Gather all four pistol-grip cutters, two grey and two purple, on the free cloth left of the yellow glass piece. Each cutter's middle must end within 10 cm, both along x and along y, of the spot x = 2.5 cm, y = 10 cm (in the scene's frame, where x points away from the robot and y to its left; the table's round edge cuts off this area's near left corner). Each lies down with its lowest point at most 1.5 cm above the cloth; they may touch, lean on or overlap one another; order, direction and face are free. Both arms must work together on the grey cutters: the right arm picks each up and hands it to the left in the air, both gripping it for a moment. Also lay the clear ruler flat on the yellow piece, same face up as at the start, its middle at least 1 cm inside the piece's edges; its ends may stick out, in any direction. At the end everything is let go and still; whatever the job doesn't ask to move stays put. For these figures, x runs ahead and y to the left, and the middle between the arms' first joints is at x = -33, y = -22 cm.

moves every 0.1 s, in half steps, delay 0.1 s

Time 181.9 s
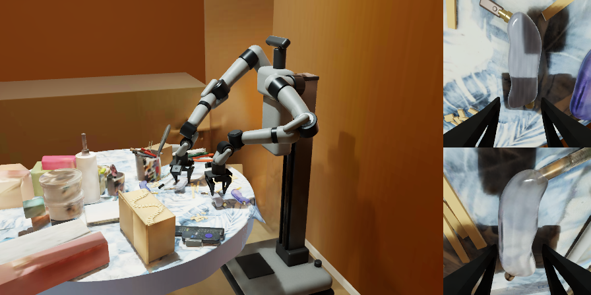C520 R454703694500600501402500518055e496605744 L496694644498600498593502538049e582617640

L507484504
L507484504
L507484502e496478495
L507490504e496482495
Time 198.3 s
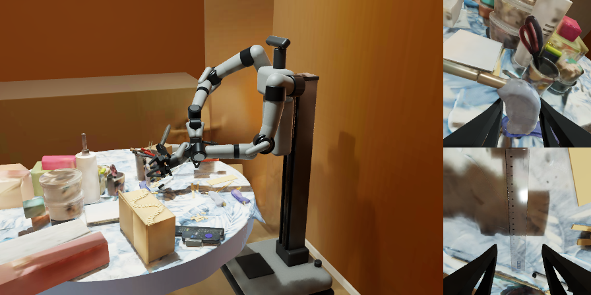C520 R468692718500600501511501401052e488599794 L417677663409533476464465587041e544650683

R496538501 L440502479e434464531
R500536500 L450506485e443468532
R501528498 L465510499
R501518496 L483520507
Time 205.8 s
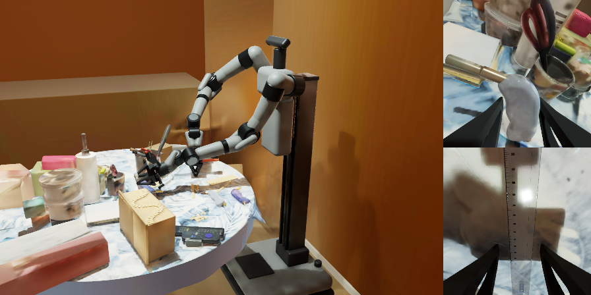C520 R467703719500600501511501401050e488605791 L407685660409533476464465587041e530644698

R501504498 L498494501
R501504498 L500496500
R501504498 L500498500
R501504498498498501460 L504498501
R501504498498498501460 L507498502
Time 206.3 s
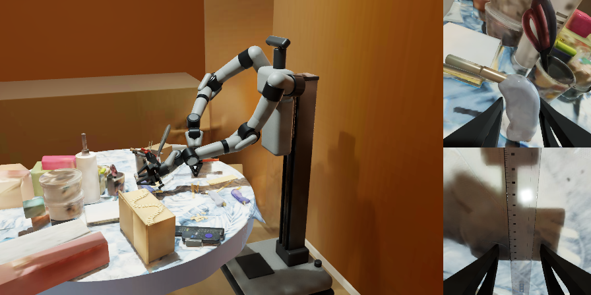C520 R467703718500600500511500401037e488605791 L407685660409532476464465587041e531645698

R502504501502500499463 L516498500
R503502503501500498474 L527506499
R501502504499500498474 L526504497
R501504504500500500474 L520504499
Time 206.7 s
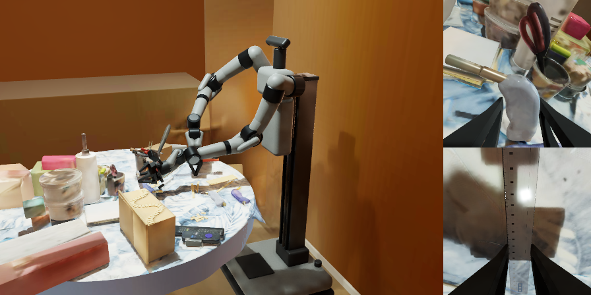C520 R467703718500600500512501401026e488606791 L410683661408531476466465587041e534648699

R501504502 L510484497
R502502501 L505468496
R503502503 L510460491498500494490
R501502502 L517462487496502493490e511510503
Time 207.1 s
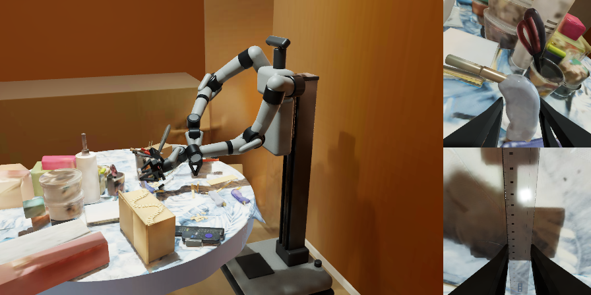C520 R467703718500600500512501401026e488606791 L411679662408532478467465588041e536650699

R502502501 L533482476490510486490e524516489
L548506477486518481490
L556516476483524478490
L558518478483526476490
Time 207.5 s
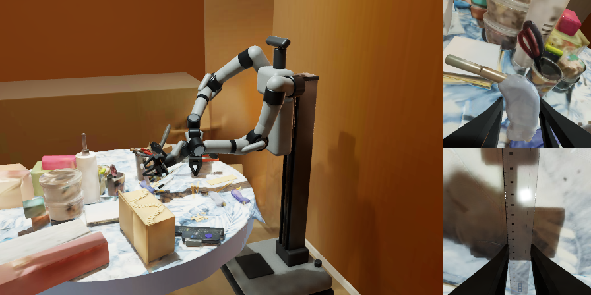C520 R467703718500600500512501401026e488606791 L417675658409539484472474592041e540652695

L554514479483528476490
L556512476483528476490
L556510476481528476490
L553504475482528478490
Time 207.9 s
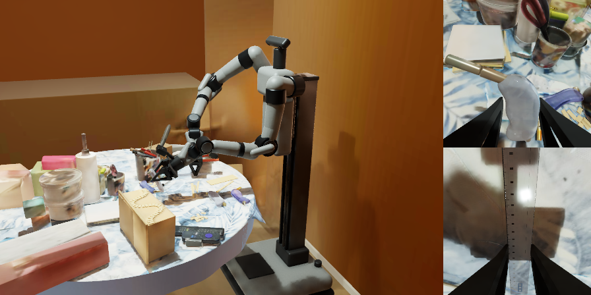C520 R467703718500600500512501401026e488606791 L428679654415553496487488598041e549654684

L553506473482528478490
L555508475481528476490
L555506475481528476490
L555506475482528478490
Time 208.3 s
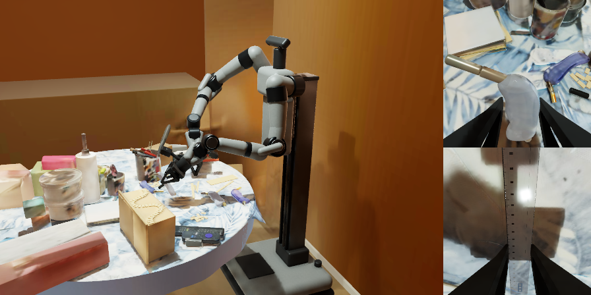C520 R467703718500600500512501401026e488606791 L439681650424565505506500600041e557650670

L556506470482526478490
L557508474481526476490
L557508472481528476490
L557506472481528476490
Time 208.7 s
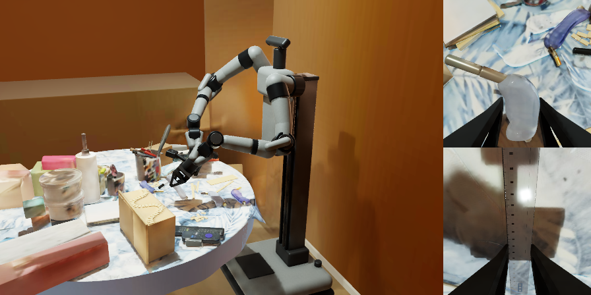C520 R467703718500600500512501401026e488606791 L451684645439579511528509595041e564640656

R502492501 L556504470482526478490
R502482501 L553500473482528478490
R508470498 L551502474482528478490
R509456494500496500490 L552502471482528478490
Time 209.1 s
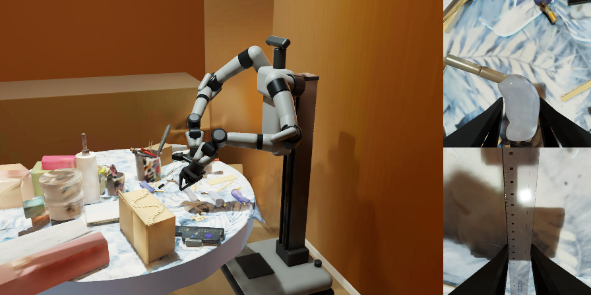C520 R468703719500600501512501401026e488605791 L461686640453587511545513588041e568630648

R519458480498490501490 L554504471482528478490
R532466475499484502490 L554504471482528478490
R557480472498480501490 L554502471482526480490
R562484470498478501490 L554502471482526478490
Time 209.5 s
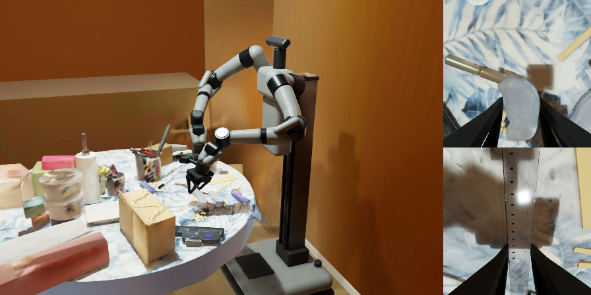C520 R475699717501600501519501402026e488603792 L472688635469595508564515576041e571620642

R559484465499478502490 L555504473482528478490
R554482462497476505490 L551504476483528478490
R556482464497476505490 L554504471482526478490
R559484465497476503490 L552504471483526478490
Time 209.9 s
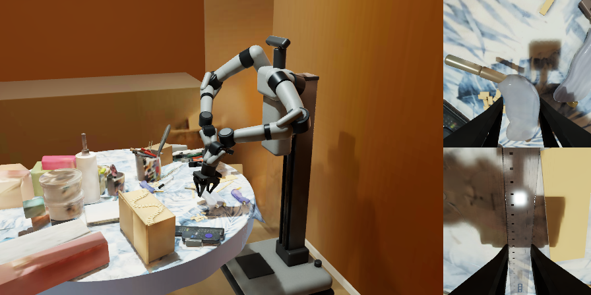C520 R490698712502600502536501407026e488604789 L484690630486599500581511558041e574611639

R557484466497478503490 L554504471483526478490
R556484464499478502490 L553504473483528478490
R548490470499482502490 L549508474485524481490
R538494473497484503490 L544514478487520483490
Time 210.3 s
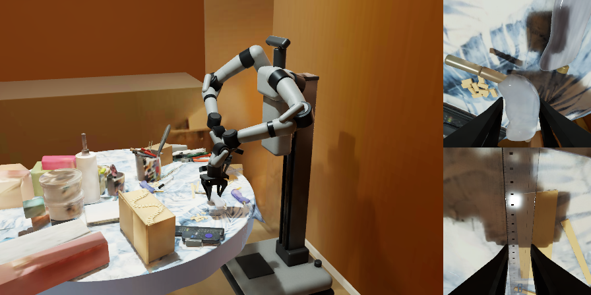C520 R500698707502600502547501412026e488605785 L493691626499600492591505542041e576606638

R518504483499490502490 L529524486491512488490
R506508490 L515532494496506493490
R498504492 L509526495
R496502495 L505526505
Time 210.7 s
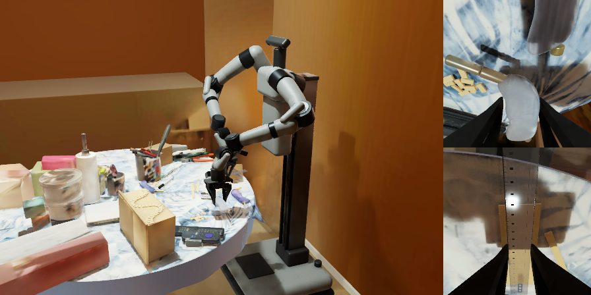C520 R505700705501600502552501414026e488607782 L498695623505599485594500535041e576606638

R496502493 L501524504
R496502493 L499524502
R498500492 L499520502
R498498492 L499516502
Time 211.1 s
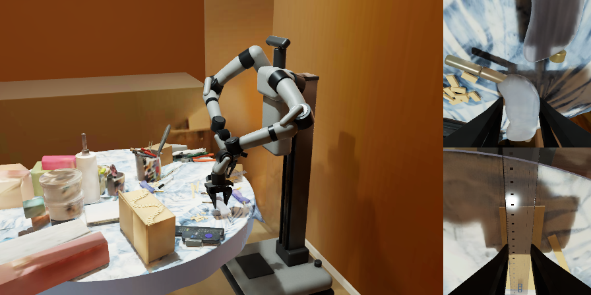C520 R504701705501600502551501414026e488608782 L498698623506599486594499535041e576608639

R498498492 L498512501
R498498494 L496512501
R496498495 L494514502
R496498493 L494516502
